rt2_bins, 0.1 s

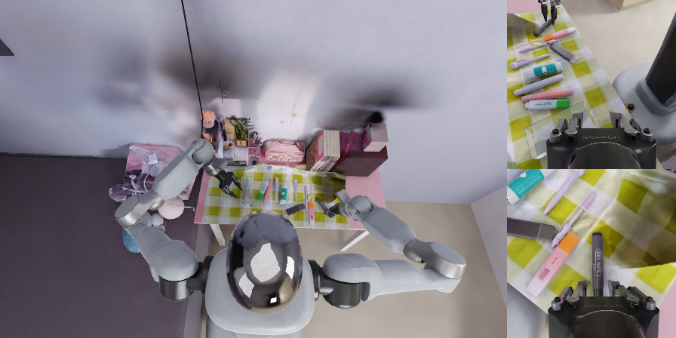R 397 -345 17, 28 20 -94, 57 -82 0, 33. L 419 103 152, -24 -52 -82, -91 42 0, 44. Camera -94 15 1361, 47 2 -88, 4 -100 0

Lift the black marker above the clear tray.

0 128 128 128 128 128 128 255 128 128 128 128 128 128 146
